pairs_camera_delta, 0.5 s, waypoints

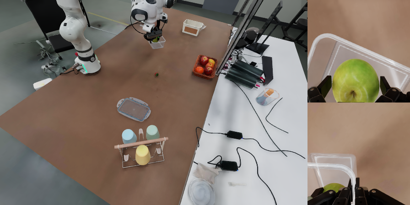R -23 -550 1156, -1 31 95, -94 33 -12, 6. L 11 -616 1227, -6 58 81, 69 61 -39, 88. Camera 772, 6 -59 -81

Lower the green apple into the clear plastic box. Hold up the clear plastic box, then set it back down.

R: position x=-4 y=+5 z=-4 rotation rx=+0.0 ry=+0.0 rz=-0.1 grip=-6 | L: position x=+5 y=-75 z=-80 rotation rx=-0.1 ry=+0.0 rz=+0.1
